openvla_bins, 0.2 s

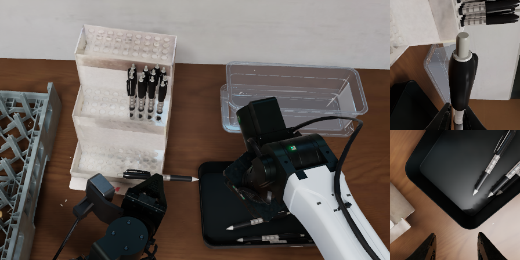R 88 109 771, -14 29 95, 65 75 -13, 32. L -66 88 762, 29 -66 69, 29 -63 -72, 9. Camera 879, 9 -54 -84

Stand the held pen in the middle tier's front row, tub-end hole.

152 136 136 153 114 60 90 118 109 120 140 89 177 0
